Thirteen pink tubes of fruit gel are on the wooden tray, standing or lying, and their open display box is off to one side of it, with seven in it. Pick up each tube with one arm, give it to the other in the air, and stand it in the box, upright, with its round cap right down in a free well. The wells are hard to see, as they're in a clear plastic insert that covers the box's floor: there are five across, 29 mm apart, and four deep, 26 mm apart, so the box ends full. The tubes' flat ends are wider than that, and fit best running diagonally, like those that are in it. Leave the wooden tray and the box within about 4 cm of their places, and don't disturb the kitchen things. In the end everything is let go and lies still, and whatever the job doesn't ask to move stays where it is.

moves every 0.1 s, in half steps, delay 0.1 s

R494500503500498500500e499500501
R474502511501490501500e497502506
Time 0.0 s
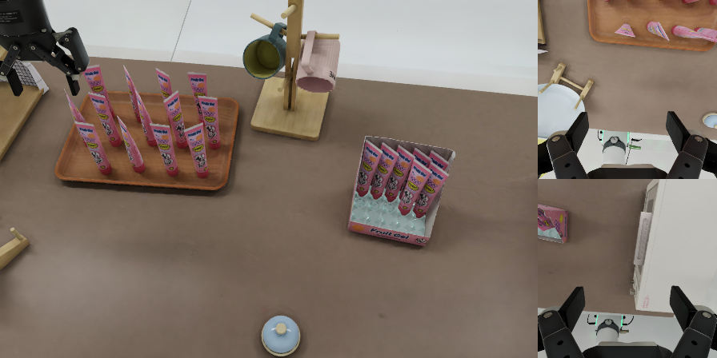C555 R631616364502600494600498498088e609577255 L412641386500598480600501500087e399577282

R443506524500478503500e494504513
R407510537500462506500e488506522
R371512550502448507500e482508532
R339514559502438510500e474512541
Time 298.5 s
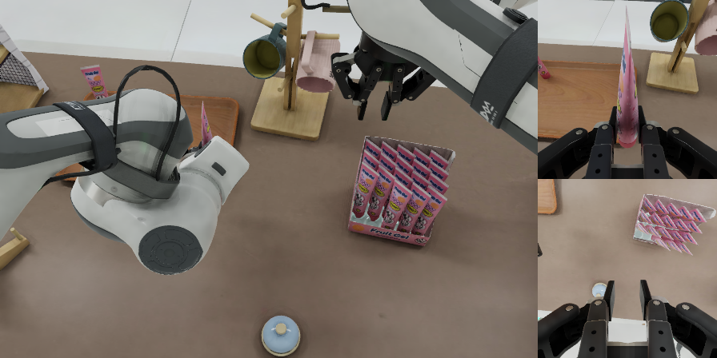C555 R534626363498600501600502496030e589579259 L474671386502553585600499498023e403575264

R432482492497542494500 L589466473501516501490
R446486494498532493500 L571470481503512500490
R457488496498528493500 L575470479504514501490
R466490499500524494500 L578470479504514501490
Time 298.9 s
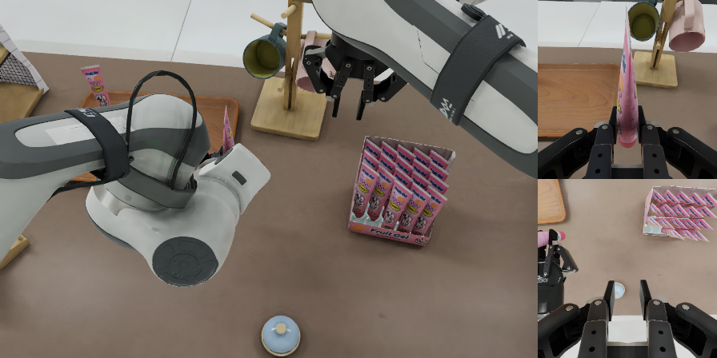C555 R526625362497600500599503483030e584581261 L483669381507553584600499492023e403575263

R469488496500526494500 L591468474503514503490
R478488494500520494500 L573472482501512501490
R487488494500516494500 L577472483501512501490
R495488493500512494500 L581476482501512501490
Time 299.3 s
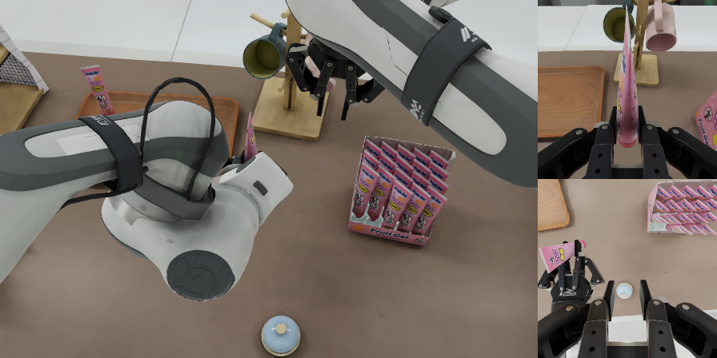C555 R520625363498600500597502476030e580583263 L493665376513552584599500485023e404575262

R500488494498512496500 L594474477503514503490
R501488493498512496500 L579482485501512501490
R501488493498512496500 L584484485501512501490
R500492497500508497500 L586488486501512501490
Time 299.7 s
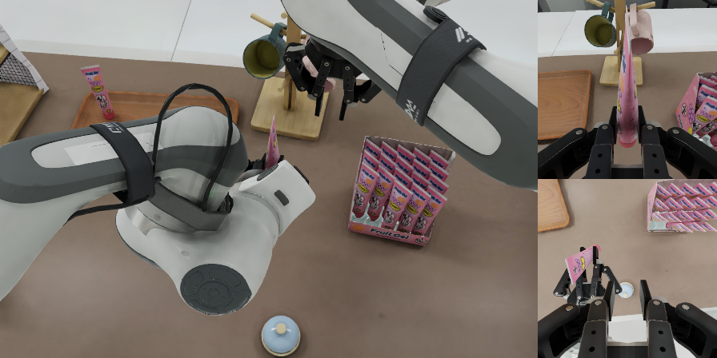C555 R520625362499600500597501474030e580584264 L502661370518551584598500479023e405575262

R500496500 L590488487501512501490
L586490489501512501490
L576490493499512501490
L565488497499512501490
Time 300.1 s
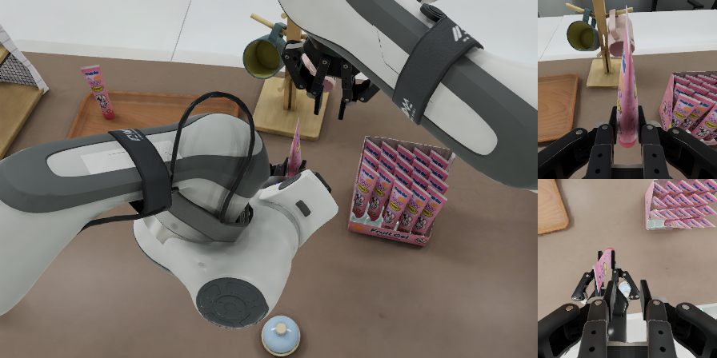C555 R520624362500600500596500471030e579584264 L511659366523549584596500474023e406576262

R504500501 L555488502499510501490
L552488502499510501490
L550492502499510501490
L548494500497510500490
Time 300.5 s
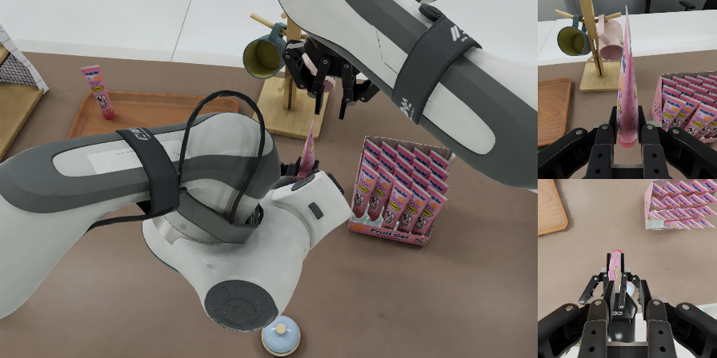C555 R520624362500600500596500471030e579584264 L516656365526549584595501470023e406576263

L544498502497508500490
L540494504497508500490
L537492507497510500490
L534490507497510500490
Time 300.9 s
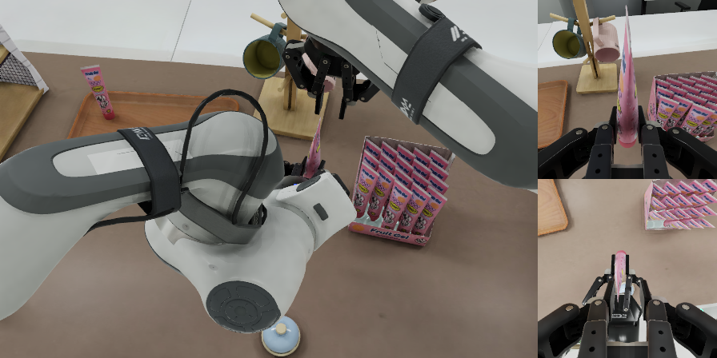C555 R520624362500600500596500471030e579584264 L518655364528548583595501468023e406576263

L530492508497508500490
L525496512497506500490
L523498513
L522498512
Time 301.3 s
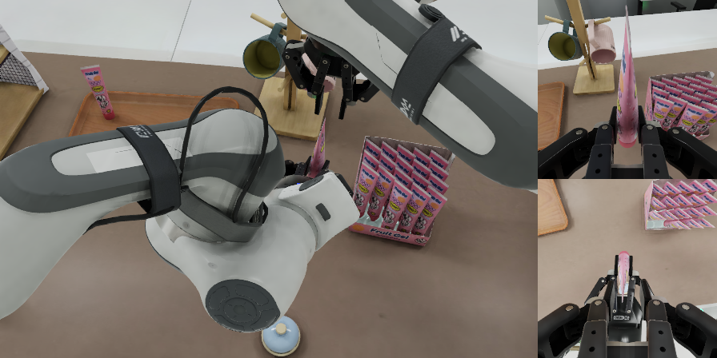C555 R520624362500600500596500471030e579584264 L519654363529548583594501466023e406576263

L522498512
L520500513
L518504510
L512508505
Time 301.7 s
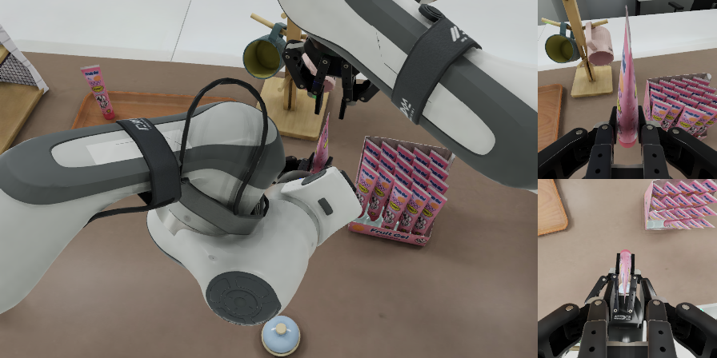C555 R520624362500600500596500471030e579584264 L520653364530549582594501465023e407576264

L508506500
L504502496
L498496496
L496494496
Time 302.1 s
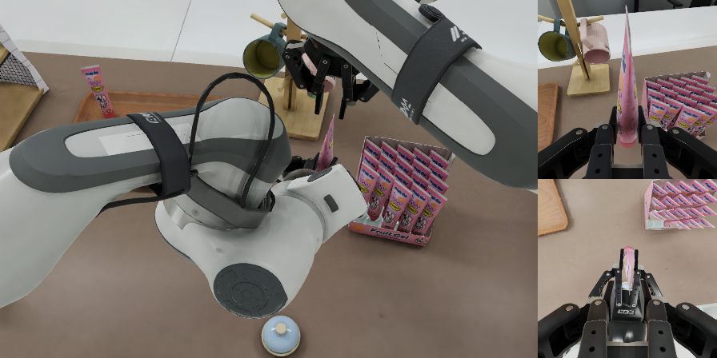C555 R520624362500600500596500471030e579584264 L522655365531550581593500464023e408576266

L493494499
L493494499
L493494499
L493494499
L493494499
L493494499
L493496499
L494496497
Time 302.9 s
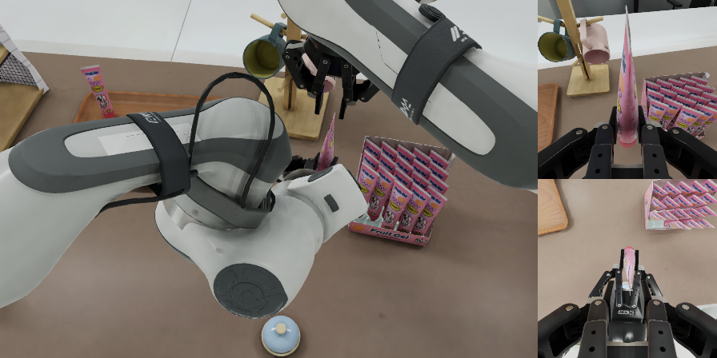C555 R520624362500600500596500471030e579584264 L522654365531550581593500464023e408576266

L494500497
L494502497
L494504497
L494504497
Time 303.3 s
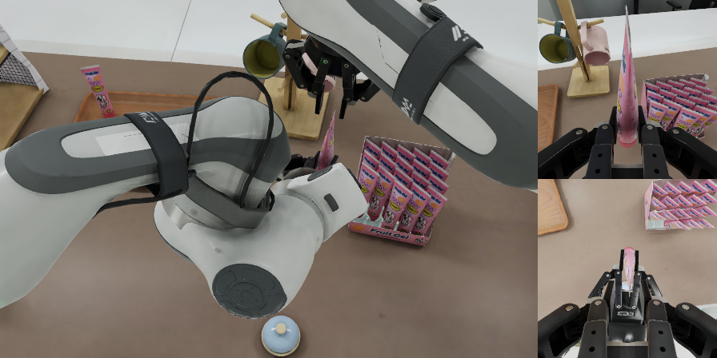C555 R520624362500600500596500471030e579584264 L522654365531549581593500464023e408576266

L496504499
hold
hold
hold
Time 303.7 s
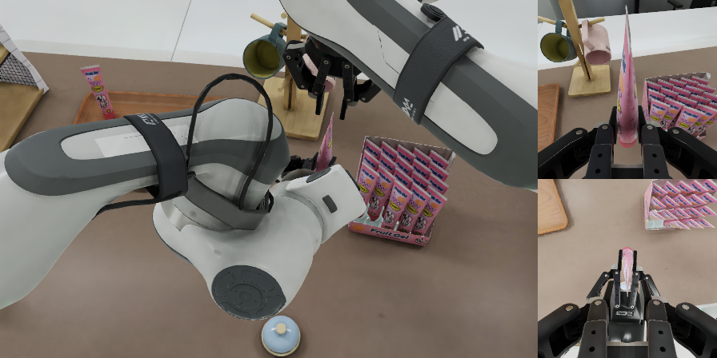C555 R520624362500600499596500471030e579584264 L522654365531549581593501464023e408576266

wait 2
R500506500501502499500
R501514499503506500500
R501522499503506500500
R501526496503508500500
R501520496501508499500
R500518497500508500500
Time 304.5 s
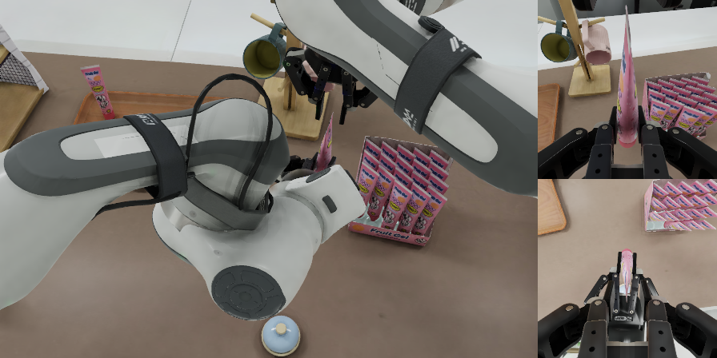C555 R520627362500600500596500472030e580583263 L522654365531549581593501464023e408576266

R499516499501508501500
R499516501503508500500
R500516500503508500500
R499516499501508499500
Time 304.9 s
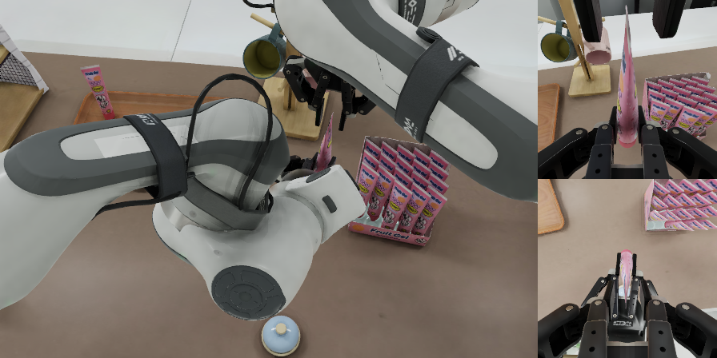C555 R520629362500600500596500472030e581583262 L522654365531549581593501464023e408576266

R499512499501508501500
R499510501501508501500
R499506501501508501482
R500502500501508501482
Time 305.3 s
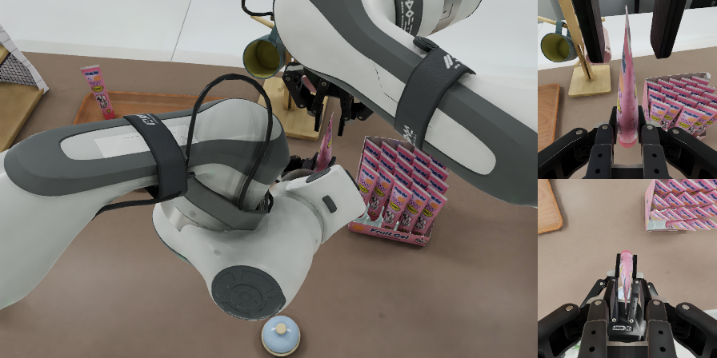C555 R520632361500600500596500472029e581582261 L522654365531549581593501464023e408576266

R500498500503508500483
R499498501503508500500
R499496501503508500500
R499498501501510499500
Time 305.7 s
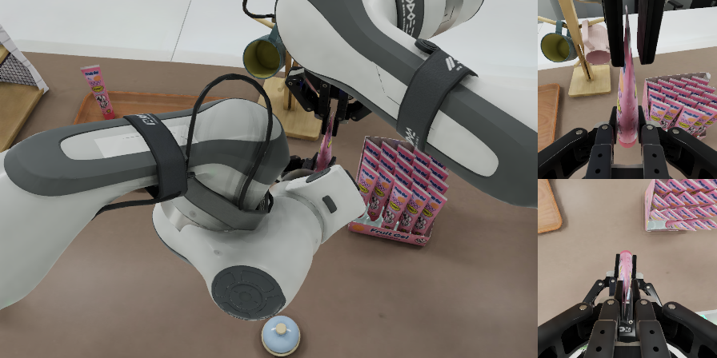C555 R521632361500600500596500472012e582582261 L522654365531549581593501464023e408576266

R499498501500508500500
hold
hold
hold
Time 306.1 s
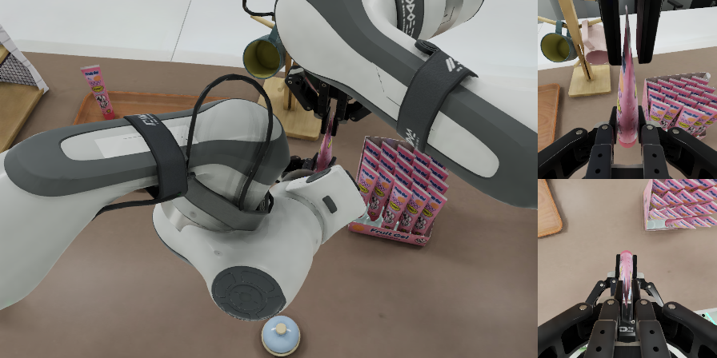C555 R520632361500600501595500468012e582582261 L522654365531549581593501464023e408576266

hold
R499498501500500500488
R499498501500500500488
R499498501500500500489
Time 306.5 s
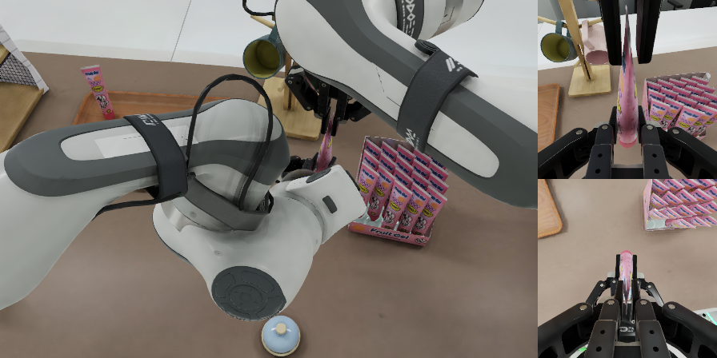C555 R520632361500600501595500468008e582582261 L522654365531549581593501464023e408576266

R500498500500500500495
R500498500500500500495
R500498500500500500495
R500498500
R500498500
R500498500
R500498500
R500498500
hold
L499500501500500500534
L499500501500500500534
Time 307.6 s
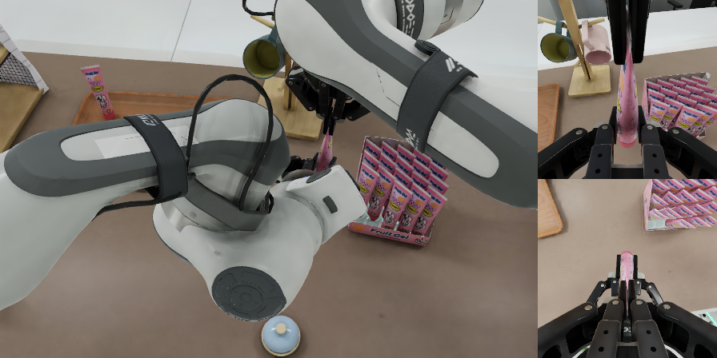C555 R520632361500600501595500468005e582582261 L522654365531549581593501464023e408576266

L499500501500500500534
L501500499500500500524
L504500496500500500511
L504500496
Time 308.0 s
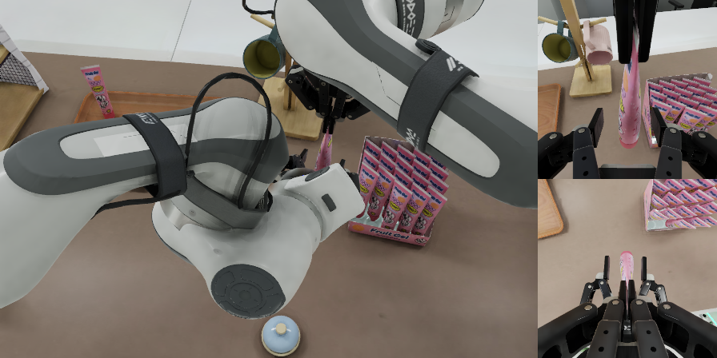C555 R520632362500600501595500468005e582582261 L521654365530549582594501465057e408576266

L504500496
hold
hold
hold
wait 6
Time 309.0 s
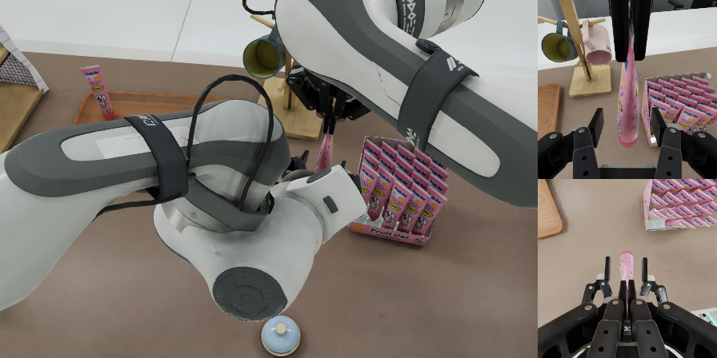C555 R520632361500600501595500468005e582582261 L522654365530549582594501465057e408576265

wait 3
R502502510 L497494492
R504502517 L492488482
R513506528500494500495 L476480470
R519510536500488500495 L460472461501498501500
R523520531500474500495 L431484481502494504500
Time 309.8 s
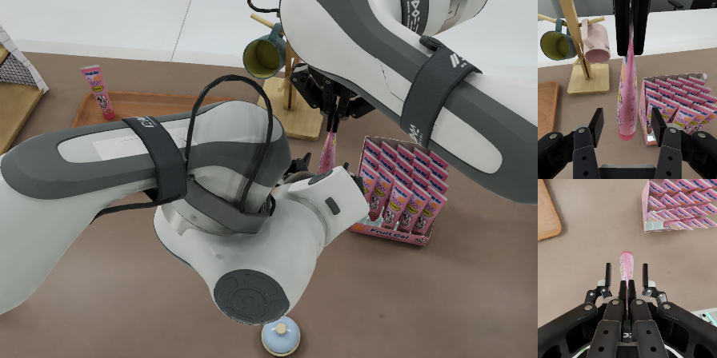C555 R522632363500600501595500468005e582582261 L522653363531550581594499465057e407576264

R525528526500466500495 L410498504502490504500
R518530519500464500495 L407508519500488506500
R519534512501464501495 L407520534499486504500
R520536508503462500495 L410526543499486504500
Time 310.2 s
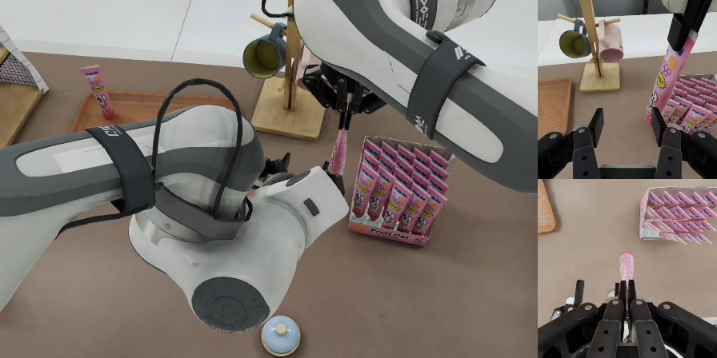C555 R526634365501600500598499480005e583582262 L513652363526550583596499471057e403575259

R526538504503460500495 L409530550497486503500
R523528499501468501495 L430522536499490501500
R524524495503468503495 L430522536499490501500
R528524493502466504495 L428522537500490500500
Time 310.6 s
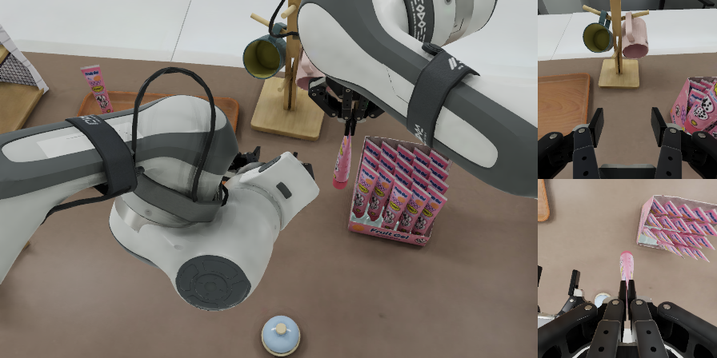C555 R529639366503600500600498494005e584582262 L502656370518552584598500479057e402575259

R531526493502462504495 L420524544501488501500
R525522493502468504495 L435518536501492501500
R525524493503468503495 L434520537501492501500
R526526492503466503495 L431522540503490500500
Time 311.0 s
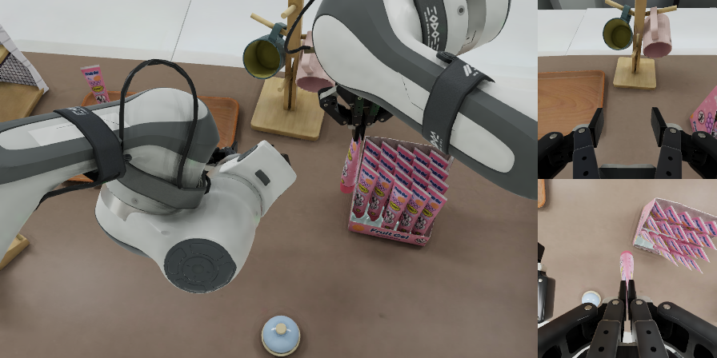C555 R533642366502600500600498508005e586581260 L492660376512553584599500486057e402575260

R529530491501462501495 L422526548503488500500
R524524492501468501495 L438524538500492500500
R525526493503468503495 L437526540499492501500
R527526494503464503495 L437530543499492501500
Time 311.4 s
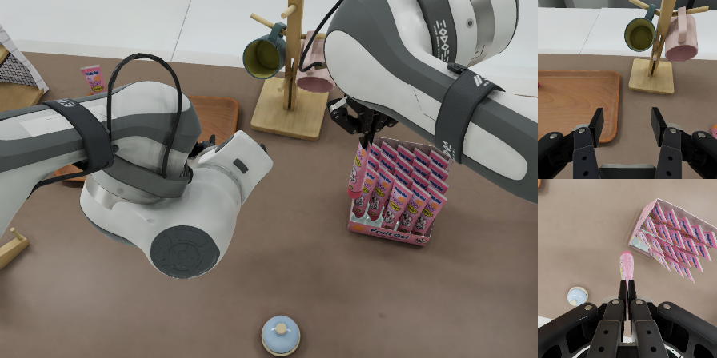C555 R536645366503600500598497521005e589580259 L482662382506552585600500493057e401575260

R531530493503460503495 L429536552500490500500
R525524493502468504495 L445534542500492500500
R526524492502468504495 L444538544499492501500
R528524493500466503495 L441540547499490501500
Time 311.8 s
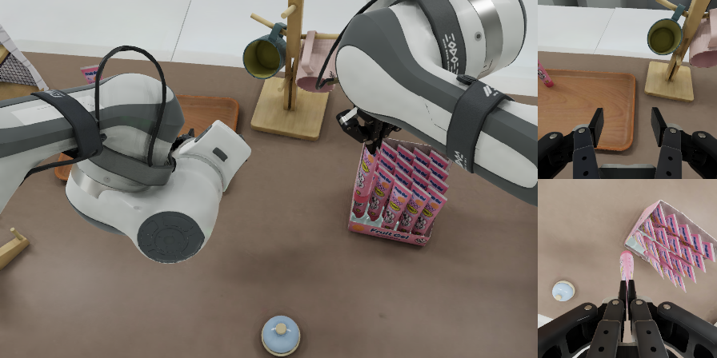C555 R539649365503600500594497535005e591579258 L473664388501552585600499500057e401575262

R531528493501462501495 L432540554499488501500
R525524493503470503495 L447534546499492501500
R527526494503470503495 L446536548499492501500
R528528493503466503495 L443534554501492501500
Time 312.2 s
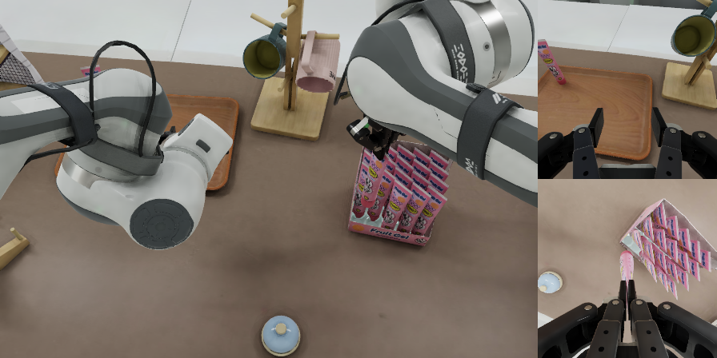C555 R542652365503600500588497547005e593578257 L463669393494553585600500507057e402575265

R531530493503462503495 L435536563501490501500
R525524493503470503495 L452530553500492500500
R522530496502476504495 L450532558499492501500
R520536499502478504495 L448532561501490501500
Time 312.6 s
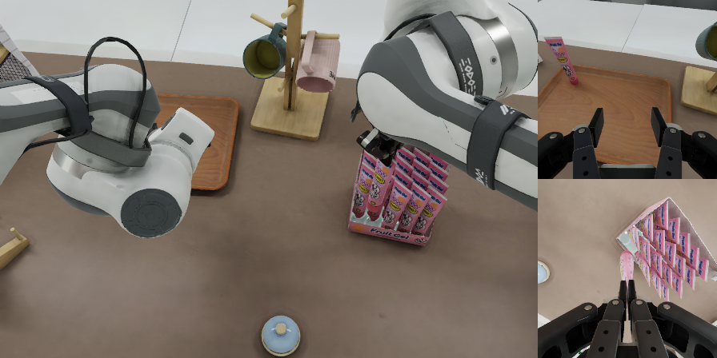C555 R545656365503600501581497558005e595578256 L454672399488553584599500514057e402576269

R520544502503478503495 L437536567501488501500
R517536502501484501495 L452532556501492501500
R514534502501488501495 L450536558499492501500
R513532506501490501495 L446536562501492501500
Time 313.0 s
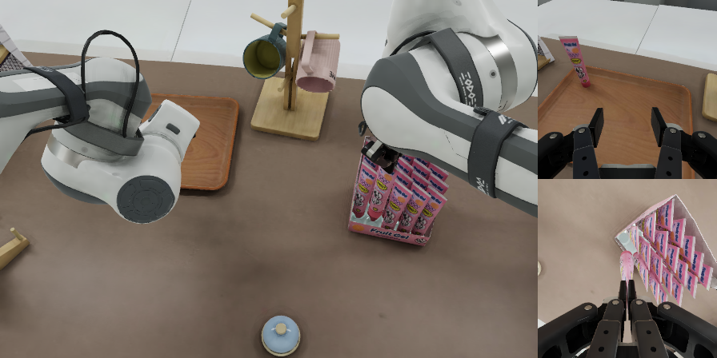C555 R547660365503600501577497563005e596578256 L445675405482552583598500521057e403576274

R512534511503492503495 L435536568501490501500
R512530511503492503495 L449532556501494501500
R511528512503494503495 L448534558500492500500
R509524514501494501495 L445536561501492501500
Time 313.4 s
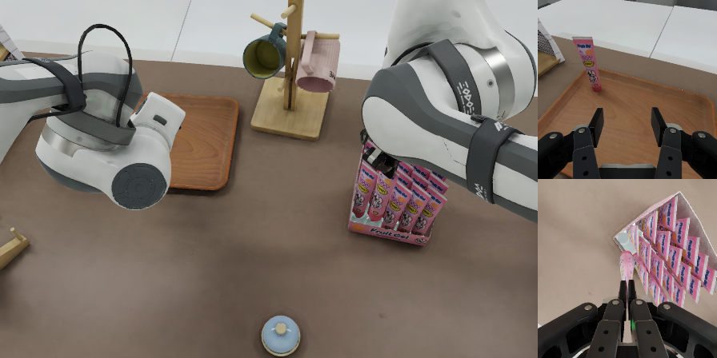C555 R548663365503600501577497564005e596578256 L437678411477552582596500527057e403577278

R508524515501494501495 L435538568501490501500
R506522514501494501495 L449534556501492501500
R505522515501494501495 L446538559501492501500
R505522515500494503495 L444538562501492501500
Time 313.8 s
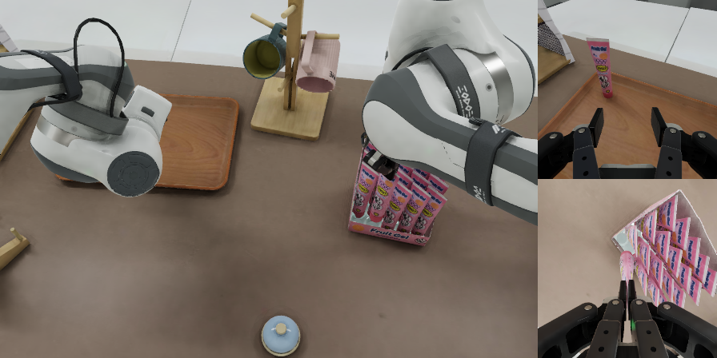C555 R548665365503600501577497564005e595578257 L427682418471551581594500534057e404579285

R505524515500494503495 L434540567501490501500
R505522515500494503495 L448534558500492503500
R504520514502494504495 L452536556500494503500
R502518513502494504495 L457536553501496501500
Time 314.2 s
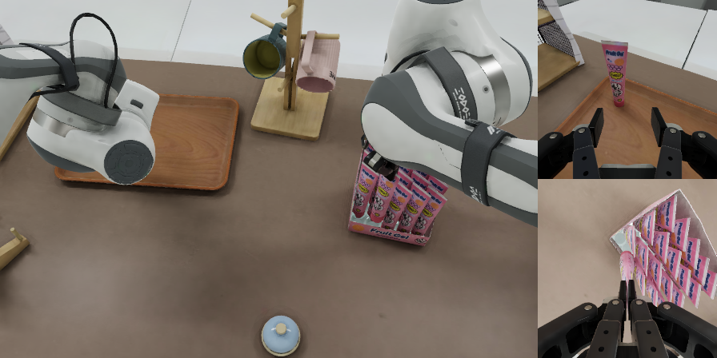C555 R549666366503600501576497565005e595578257 L418685424465551579591500541057e404581291

R501516511502496504495 L460536550501496501500
R502516510500496503495 L463534547
R502514510 L474528538
R500514508 L482528532501502501500
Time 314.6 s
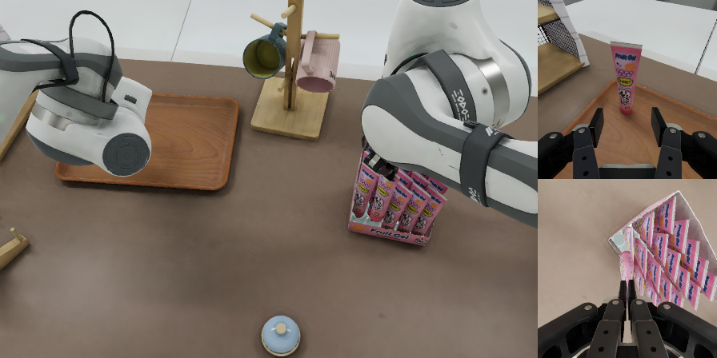C555 R549667366503600502576496565005e595578257 L412688429462551577590500544057e404583296

R497510506 L487530529
R493506502 L490530526
R493502499 L489530527
R493498499 L489528527
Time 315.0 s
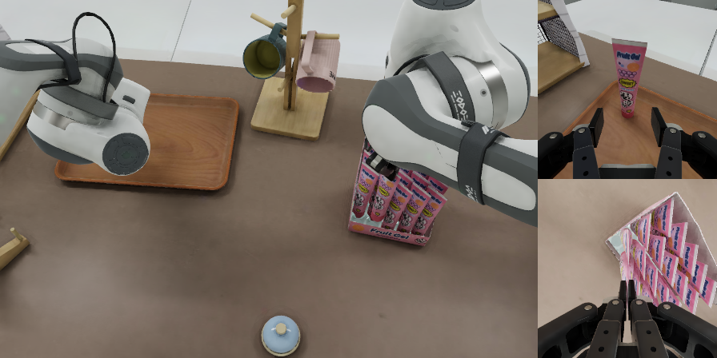C555 R550669368503600502575497566005e594578258 L411691431462550577589499545057e404584298

R496496499 L489530527
R499496499 L490530526
L493528523
L492522520
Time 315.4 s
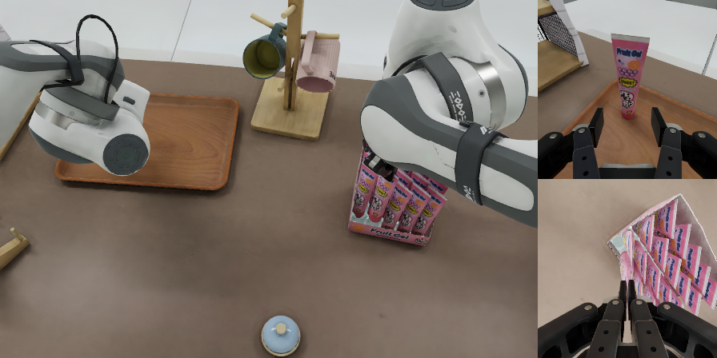C555 R549669367502600502575497566005e594578258 L410693432461550577589499545057e404585300

L494518519
L494514516
L494514516
L494514516
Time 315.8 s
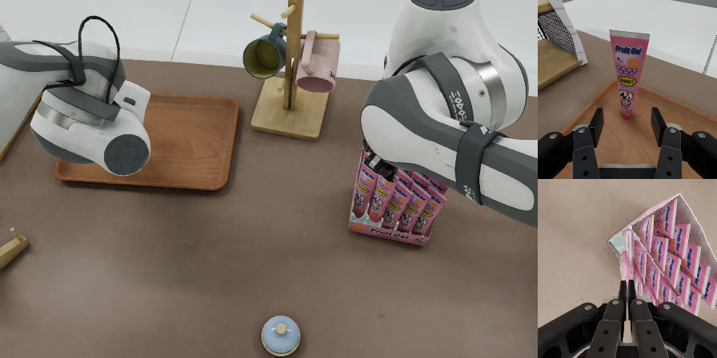C555 R549669367502600502575497566005e594578258 L410694433462550578589499545057e405586302

L494514513
L498512509
L500508506
L504502501
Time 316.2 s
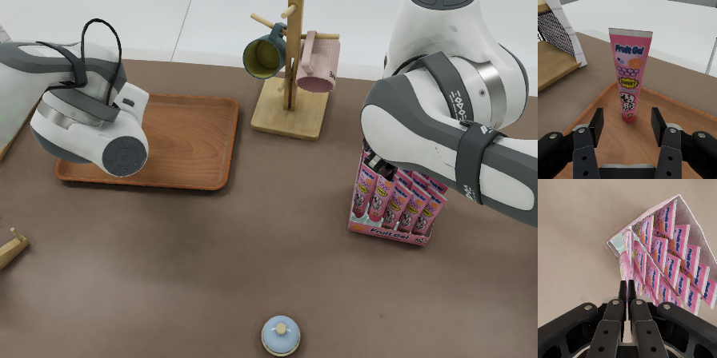C555 R549669367502600502575497566005e594578258 L409695435462549578590500544057e405587303

L504498498
L503496497
L500496497
L500496497
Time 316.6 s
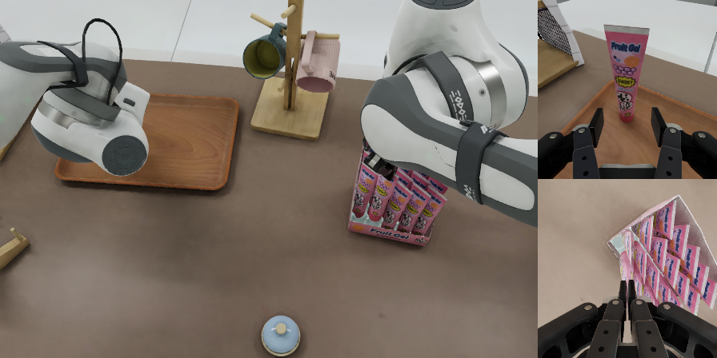C555 R549669368502600502575497566005e594578258 L409696435463550578590500543057e405587304

L498496496
L500496497
L500496497
L500496497
L500496497
L500496497
L500496497
L500496497
L498496496
L498498496
L498500496
L498500496
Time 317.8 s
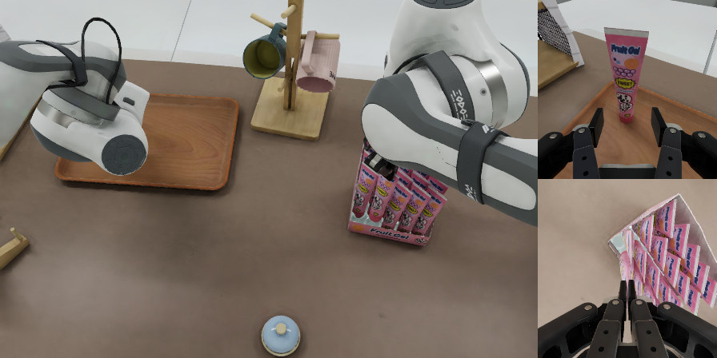C555 R549669367502600502575497566005e594578258 L410695435463550578590500543057e405587304

L498502496
L498502496
R500508500 L492510512
R500514500 L484518526499498501500
R500520500 L479524541
R501526499 L480532552
R500530497 L484536559
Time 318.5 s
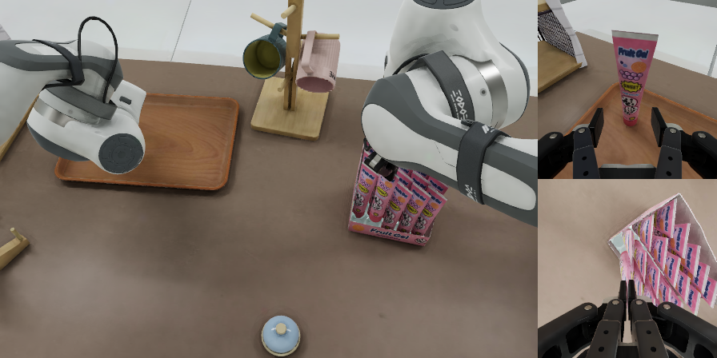C555 R549669367502600501575498566005e594578258 L407695436462550578590500544057e404587304

R499532499 L487540561
R497528503 L493538556
R496524504 L497534551
R496522504 L502526542
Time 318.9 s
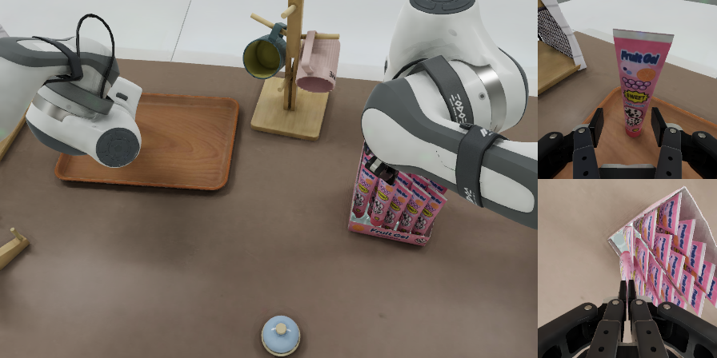C555 R550670366503600501575498566005e594578258 L404698440461550578589500545057e404590308

R496522504 L503522535
R496522504 L506518529
R496522504 L505516524
R497522503 L507514522
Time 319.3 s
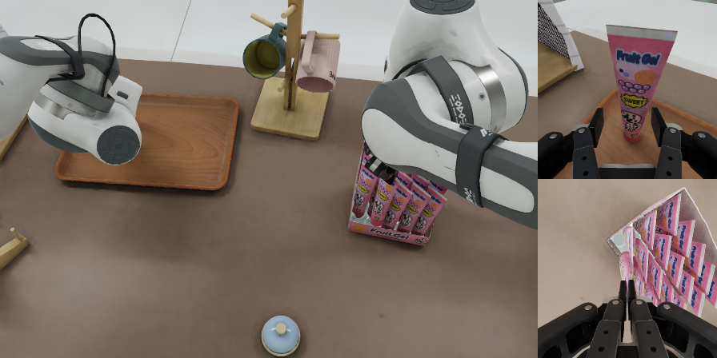C555 R550670366502600501575498566005e594578258 L404699443461550578589500545057e404591310

R500522500 L505514521
R500524497 L505514518
R500526497 L505512515
R500528497 L504510514500502500476
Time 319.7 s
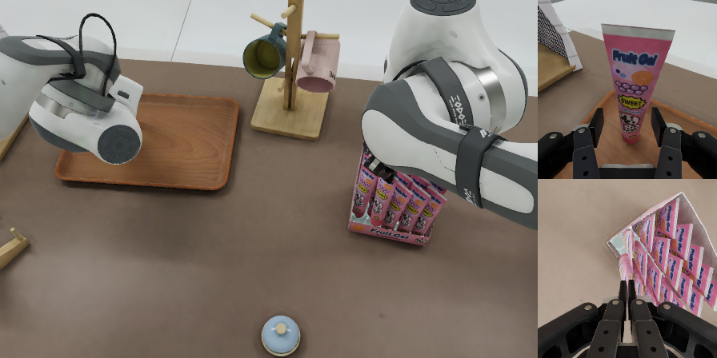C555 R549670367502600502575497566005e594578258 L404700443462550578590500544057e404592311

R500530497 L505508513500500500476
R501532496 L503506508500500500460
R501536496 L502504504500500500461
R503538494 L503500500500500500466
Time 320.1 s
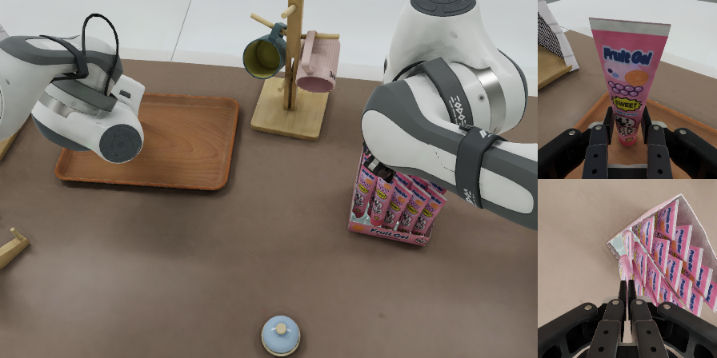C555 R549671368502600503575497566005e594578258 L404701445462550578590500544030e404593313

R501540493 L503498494500500500472
R502542491 L503498494500500500472
R502544491 L503498494500500500472
R504546490 L503498494
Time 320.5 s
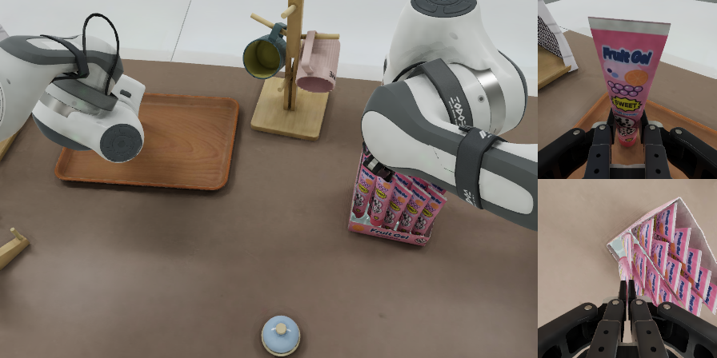C555 R549671368501600503575497566005e594578258 L404701445462550578590500544027e404593313

R504550490 L503498494
R505554488 L503498494
R505556488 L503498494
R505560486494500497495 L501498493
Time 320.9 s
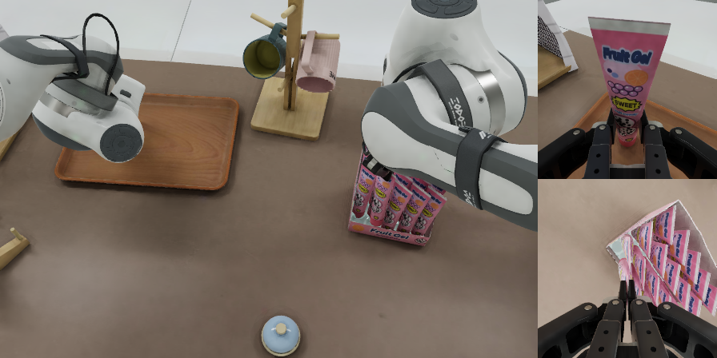C555 R548671369501600504575497566005e594578258 L404701445462550578590500544027e404593313

R506562484494500497495 L501498493
R508562483493500496495 L501498493
R509562481493500496495 L501498493
R510562480491500495495 L501498493
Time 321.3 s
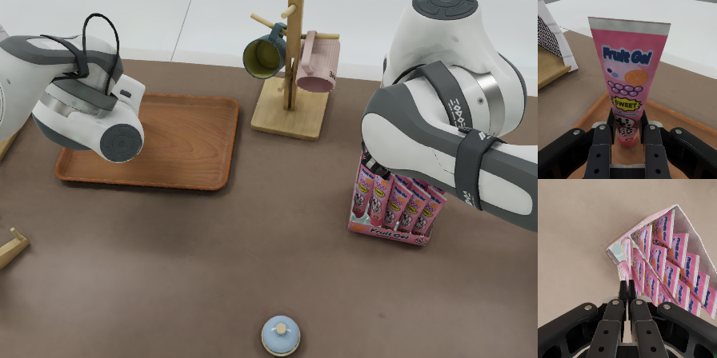C555 R548671369500600505575497566005e594578258 L404701445462550578590500544027e404593313

R510562480491500495495 L501498493
R510562480491500495495 L501498493
R510562480491500495495 L501498493
R510562480491500495495 L500498494
R510562480491500495495 L500498494
R510562480491500495495 L498498496
R510562480491500495495
